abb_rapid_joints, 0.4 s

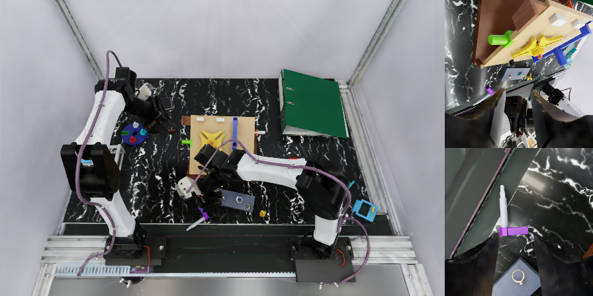R joints 60 106 72 -31 -39 -52, 129 90 88, -38 60 -70, 86 52 -2, 44. L joints 0 104 96 -68 36 -25, 355 196 210, 20 -59 -78, 28 -73 62, 32. Camera -178 10 968, 51 1 -86, 0 -100 -1
T_ROB_R: MoveAbsJ [59.6,106.3,72.4,-31.3,-39.5,-51.7], vmax, fine, tool0;
T_ROB_R: g_MoveTo 43.9;
T_ROB_L: MoveAbsJ [-0.1,104.2,96.1,-67.7,35.7,-25.1], vmax, fine, tool0;
T_ROB_L: g_MoveTo 32.5;

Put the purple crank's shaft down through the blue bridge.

T_ROB_R: MoveAbsJ [62.7,110.1,74.5,-35.3,-36.3,-53.3], vmax, fine, tool0;
T_ROB_R: g_MoveTo 44.3;
T_ROB_L: g_MoveTo 33.4;
